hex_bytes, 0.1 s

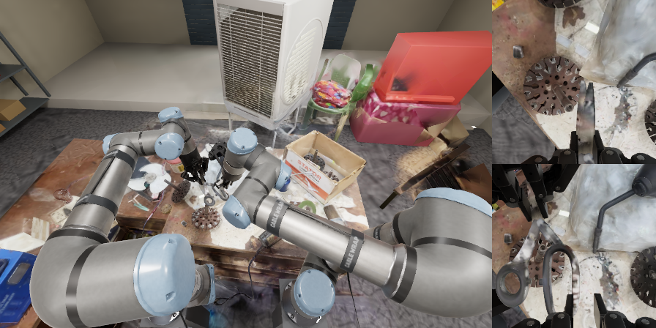R -80 675 479, -22 95 21, 74 2 67, 21. L -196 710 522, 19 97 -16, 62 1 78, 16. Camera 955, -1 76 65, 100 1 0

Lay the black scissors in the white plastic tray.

7FE804800800800800C26800800800800800800FFE
